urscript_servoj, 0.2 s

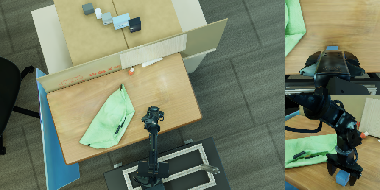R joints -21 -1 40 1 48 -22, 224 -90 30, 0 0 -100, -1 -100 0, 52. Camera 122 -1 1493, 14 -5 -99, -31 -95 1
servoj([-0.3750, -0.0150, 0.7057, 0.0227, 0.8356, -0.3756])
rq_move(0)

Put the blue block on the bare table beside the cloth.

servoj([-0.3732, 0.0034, 0.7098, 0.0256, 0.8184, -0.3761])
rq_move(14)
